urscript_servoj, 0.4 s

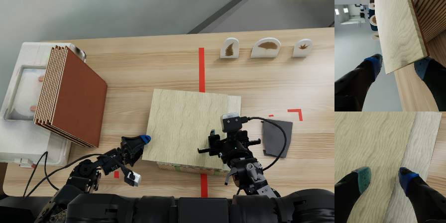R joints -17 13 -26 103 12 -15 -31, 268 -60 111, 72 21 -66, 18 -98 -12, 35. L joints -2 -41 36 49 50 43 -51, 247 157 87, 53 -81 -25, -13 22 -97, 44. Camera 1 5 928, 37 10 -92, 2 -99 -11
servoj([-0.2920, 0.2188, -0.4547, 1.8022, 0.2132, -0.2635, -0.5476]) # right
rq_move(161) # right
servoj([-0.0385, -0.7089, 0.6347, 0.8602, 0.8749, 0.7477, -0.8862]) # left
rq_move(135) # left

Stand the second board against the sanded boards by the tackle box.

servoj([-0.3728, 0.3008, -0.3521, 1.8791, 0.2567, -0.2795, -0.5398]) # right
rq_move(120) # right
servoj([-0.0353, -0.6999, 0.6357, 0.8837, 0.8972, 0.7288, -0.8569]) # left
rq_move(137) # left
